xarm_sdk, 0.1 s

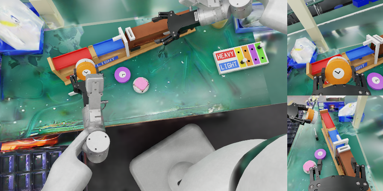R 500 -124 196, 39 82 -42, 90 -43 0, 70. L 499 146 184, 90 -28 -32, -37 -89 -26, 61. Camera 192 124 948, 19 -12 -97, -53 -85 0
right.set_servo_cartesian([500.1, -123.6, 195.6, 179.3, -65.0, 65.0])
right.set_gripper_position(843)
left.set_servo_cartesian([498.8, 145.7, 183.7, -141.3, -65.7, -58.8])
left.set_gripper_position(735)

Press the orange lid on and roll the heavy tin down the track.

right.set_servo_cartesian([500.1, -123.4, 195.6, 179.3, -65.0, 65.0])
right.set_gripper_position(850)
left.set_servo_cartesian([524.6, 163.0, 180.2, -123.2, -72.2, -73.7])
left.set_gripper_position(602)
